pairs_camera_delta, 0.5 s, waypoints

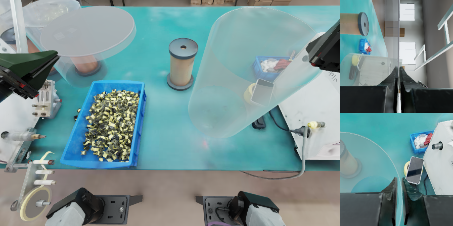R 287 -133 269, 24 -68 69, 97 22 -12, 7. L -238 -114 275, 41 -79 45, -1 -50 -86, 2. Camera 558, -1 -49 -87

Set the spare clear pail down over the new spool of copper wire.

R: position x=-6 y=-5 z=-17 rotation rx=+2.0 ry=-1.2 rz=+0.5 grip=-7 | L: position x=+6 y=+9 z=-8 rotation rx=+1.2 ry=+0.3 rz=+1.8 grip=-2
